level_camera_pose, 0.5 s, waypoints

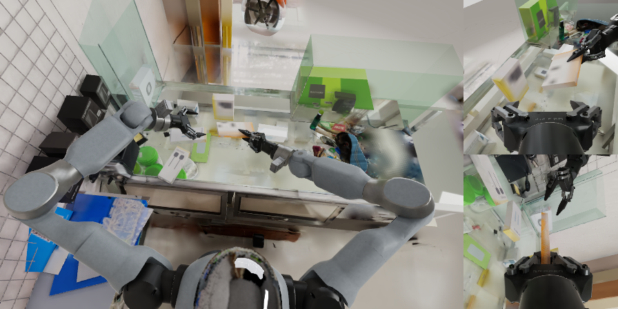R 49 880 540, -77 18 61, 7 -93 37, 16. L -113 848 561, 65 66 36, 38 13 -92, 101. Camera 1038, 1 90 44, 100 -1 0
R512720385423518561507407537016 L472712390565566536538513408101

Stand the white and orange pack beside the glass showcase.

R502717391425494566514401508000 L475702395561577517515510402102
